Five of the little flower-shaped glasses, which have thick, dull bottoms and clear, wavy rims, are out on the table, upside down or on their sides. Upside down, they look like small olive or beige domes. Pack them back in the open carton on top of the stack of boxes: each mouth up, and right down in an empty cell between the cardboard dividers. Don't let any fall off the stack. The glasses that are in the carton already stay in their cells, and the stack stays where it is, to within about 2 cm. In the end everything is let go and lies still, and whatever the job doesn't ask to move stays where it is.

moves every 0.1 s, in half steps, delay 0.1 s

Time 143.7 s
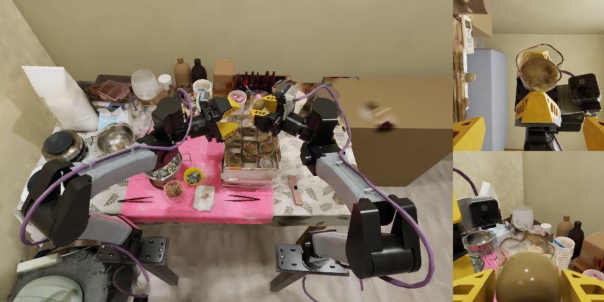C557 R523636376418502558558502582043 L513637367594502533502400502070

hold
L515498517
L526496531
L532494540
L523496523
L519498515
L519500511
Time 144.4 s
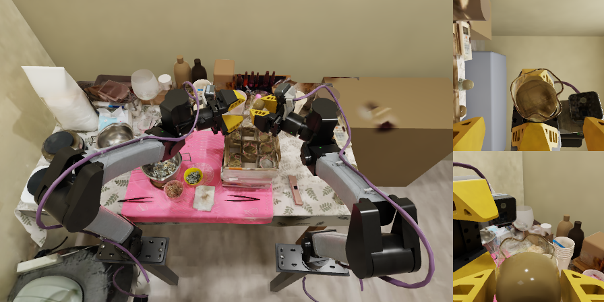C557 R523636376418502558558502582043 L517636374594502534502400502070

L521502515
L519504513
L517502511
L516500509
L516500509
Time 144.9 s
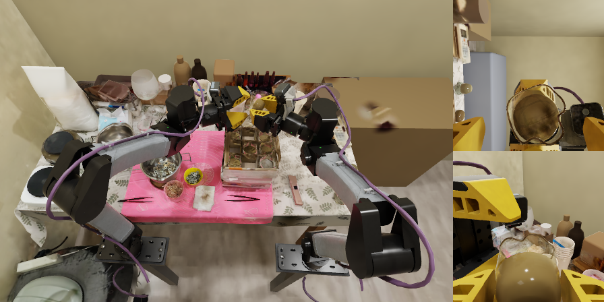C557 R523636376418502558558502581043 L520636377594502534502400502070

L516502509
L514504505
L510504500
L506504498
L504502498
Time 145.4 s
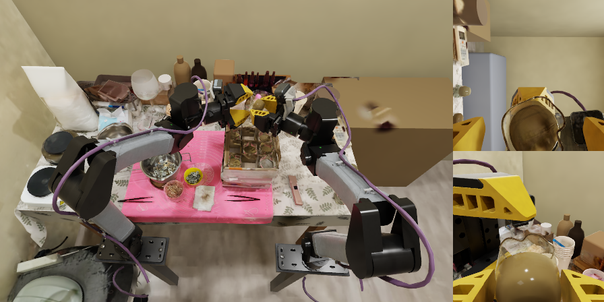C557 R523636376418502558558502581043 L522635379594502534502400502070

L504502498
L504504498
L504504496
L504504496
L504504496
L504504496
L504504496
L504504498
L502504498
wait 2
L500504500500500500460
L500504500500500500460
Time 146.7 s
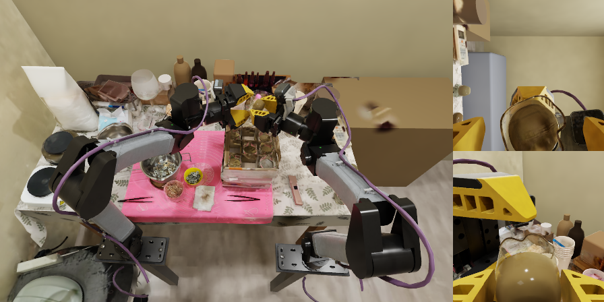C557 R523636376418502558558502581043 L522635378594502534502400502052

L500504500500500500460
L500502500500500500460
L500504500500500500460
L500502500500500500460
hold
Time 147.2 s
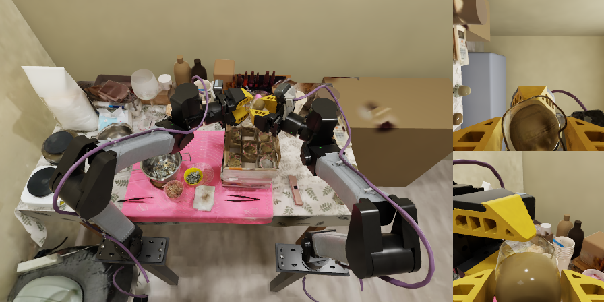C557 R523636376419502558558502581043 L522636378594502534502400502042

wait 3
L500502500500500500514
L500502500500500500514
L500502500500500500513
hold
L500504500
L500504500
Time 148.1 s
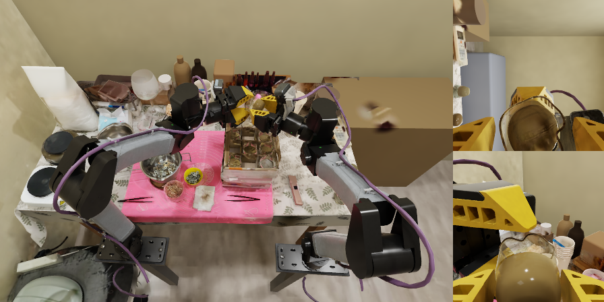C557 R523636376419502558558502581043 L522635379594502534501400501055

L506504498
L510504497
L514504497
L510500499
L504498502
L502494504
L500494502
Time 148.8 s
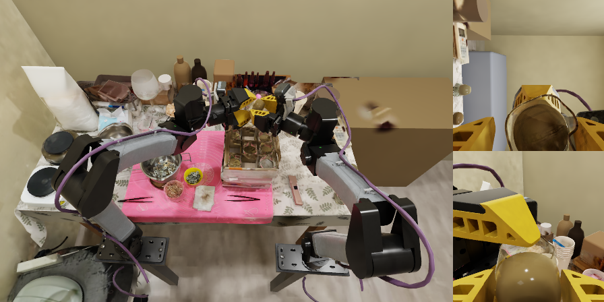C557 R523636376419502558558502581043 L524637378594503533502400502055

L500494502
L500492502
L500492502
L500492502
L500492502
L500492502
L500492502
L500494502
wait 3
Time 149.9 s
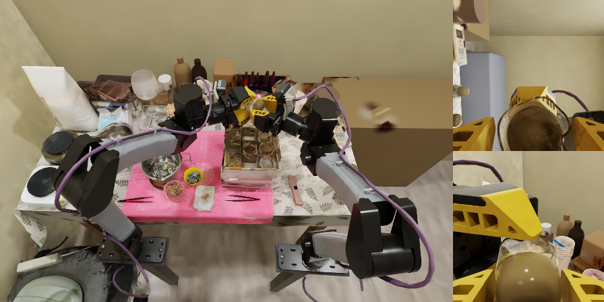C557 R523636376419502558558502581043 L524636378594502533501400501055

hold
L500502500498500502460
L500502500498500502460
L500502500500500500460
L500502500498500500460
L500502500498500500460
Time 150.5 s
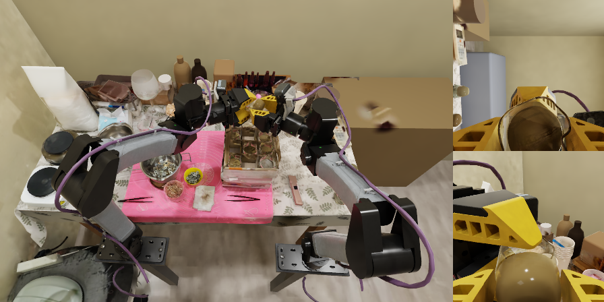C557 R523636376419502558558502581043 L524636378594502534501400501042

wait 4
R500500500500500500520
R500500500500500500520
R500500500500500500519
hold
hold
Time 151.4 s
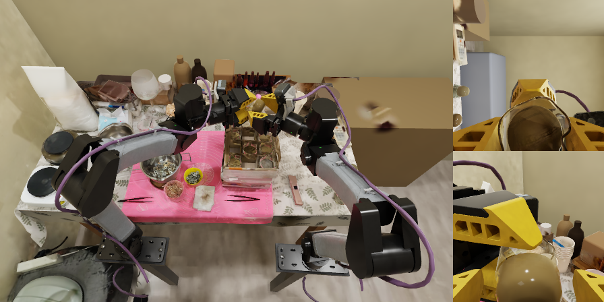C557 R523636376419502558558502581062 L524636378594502534502400501042

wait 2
R523502487 L483504511502500504490
R543504476 L469506522504498506490
R573522484496504496500 L473512521517490523490
R592546495491506490500 L477516519534482538490
R599586525474516467500 L492516504551480561490
R600614547457524446500 L494510500562478575490
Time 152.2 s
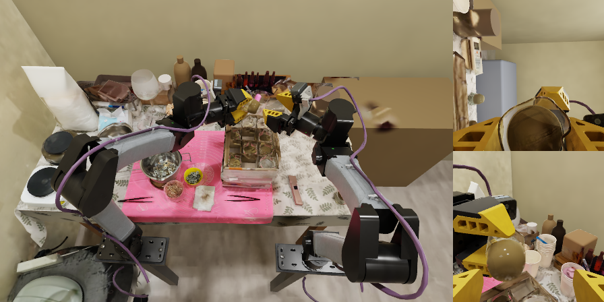C557 R539637378425506566566498575062 L521642383590514541517402495042

R595624567442524425500 L495498490570482588490
R601632571430522408500 L488494491573486594490
R601652563417510400500 L482500495571492600490
R604670545405498397500 L476510499567496605490
R599682529397480405500 L476516499561502607490
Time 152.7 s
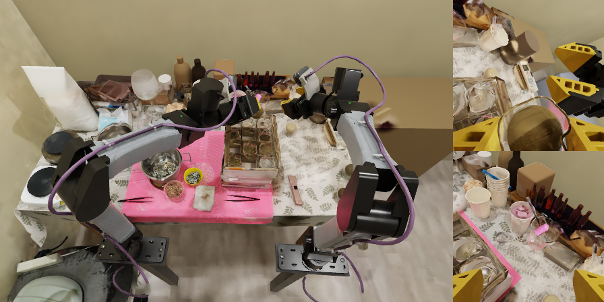C557 R557651400452559565572485568062 L525642381574538556563432463042

R593684513392466413500 L478526499557506611490
R569674491405462437500 L480542501547508606490
R546662468418464456500 L478554501539510602490
R521634443437474475500 L478564499526508577490
R507606448459484488500 L482564499517504553490
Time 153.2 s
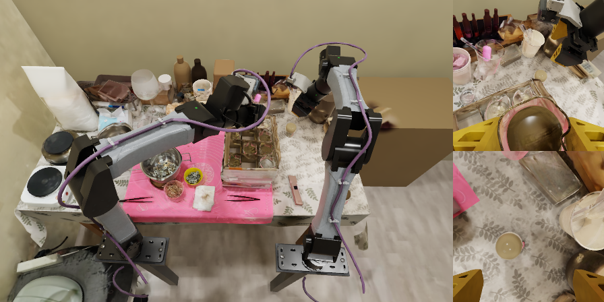C557 R571681411477594524555493583062 L525646380551556565583487446042

R496574456472490497500 L484554499510502531490
R494562466480494499500 L488548499507502518490
R494552470482496501500 L490542500503502514490
R493544474484496501500 L494526500504502508490
R493538476486496503500 L498514502504500504490
